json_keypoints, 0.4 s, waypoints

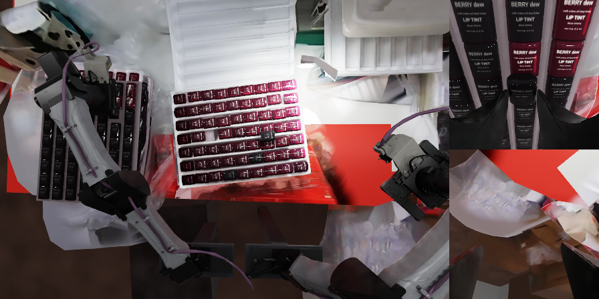R 229 -395 281, -2 1 -100, 73 -68 -2, 87. L 443 385 139, 19 -1 -98, -5 -100 0, 30. Camera 295 -2 939, 4 6 -100, 0 -100 -6
{"right": {"points": [230.5, -396.4, 401.0, 189.7, -358.6, 282.1, 267.5, -431.6, 280.0]}, "left": {"points": [420.9, 385.7, 257.2, 442.1, 359.8, 139.3, 444.5, 410.2, 139.4]}}

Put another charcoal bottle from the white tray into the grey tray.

{"right": {"points": [230.6, -396.3, 401.0, 189.7, -358.6, 281.9, 267.8, -431.7, 280.0]}, "left": {"points": [411.4, 387.0, 256.7, 427.4, 359.7, 138.7, 429.7, 406.2, 137.4]}}
